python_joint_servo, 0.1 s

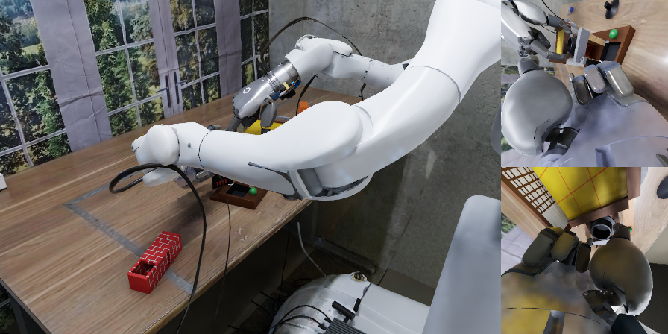R joints -29 -19 -45 -109 -59 6 54, 481 119 122, 4 1 -100, -88 -48 -4, 54, tips -76 -128 231, -74 -195 231, -38 -144 129, -10 -143 128, 2 -156 117. L joints 38 56 23 -81 -48 31 -49, 508 214 152, -26 -96 6, 38 -16 -91, 70, tips -74 123 224, -74 207 224, -30 148 125, -9 148 127, 6 160 114. Camera -58 863 550, 51 -71 -48, -81 -58 0
right.servo_j([-0.503, -0.332, -0.779, -1.896, -1.024, 0.099, 0.942])
right.gripper.move(0.054)
right.move_thumb(-0.076, -0.128, 0.231)
right.move_index(-0.074, -0.195, 0.231)
right.move_middle(-0.038, -0.144, 0.129)
right.move_ring(-0.010, -0.143, 0.128)
right.move_little(0.002, -0.156, 0.117)
left.servo_j([0.661, 0.981, 0.409, -1.420, -0.837, 0.533, -0.848])
left.gripper.move(0.070)
left.move_thumb(-0.074, 0.123, 0.224)
left.move_index(-0.074, 0.207, 0.224)
left.move_middle(-0.030, 0.148, 0.125)
left.move_ring(-0.009, 0.148, 0.127)
left.move_little(0.006, 0.160, 0.114)

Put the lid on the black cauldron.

right.servo_j([-0.492, -0.329, -0.769, -1.923, -1.012, 0.091, 0.979])
right.gripper.move(0.057)
right.move_thumb(-0.075, -0.128, 0.231)
right.move_index(-0.074, -0.194, 0.231)
left.gripper.move(0.073)
left.move_thumb(-0.074, 0.124, 0.224)
left.move_index(-0.074, 0.206, 0.224)
